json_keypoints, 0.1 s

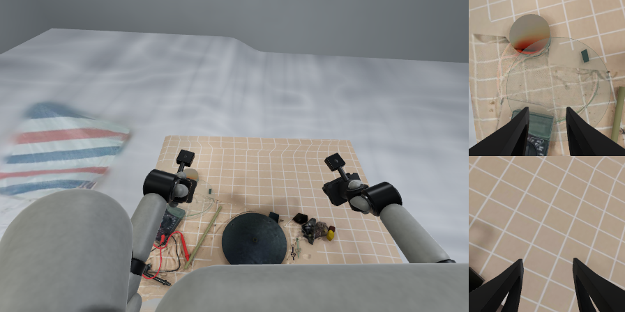R 514 -261 111, 65 10 -76, 37 -91 19, 45. L 499 222 129, 56 -1 -83, -23 -96 -14, 33. Base. Camera 63 61 738, 69 0 -73, -1 -100 0
{"right": {"points": [436.9, -272.8, 202.1, 502.5, -231.3, 105.0, 526.2, -290.3, 117.4]}, "left": {"points": [432.3, 223.1, 228.4, 493.1, 196.0, 125.1, 505.2, 247.1, 132.5]}, "base": [0.0, 0.0, 0.000]}

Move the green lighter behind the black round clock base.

{"right": {"points": [421.7, -274.0, 204.0, 479.3, -226.8, 104.3, 509.2, -284.3, 116.1]}, "left": {"points": [415.6, 212.4, 236.4, 467.7, 181.5, 129.5, 482.7, 232.4, 135.4]}, "base": [-0.1, 0.0, 0.000]}
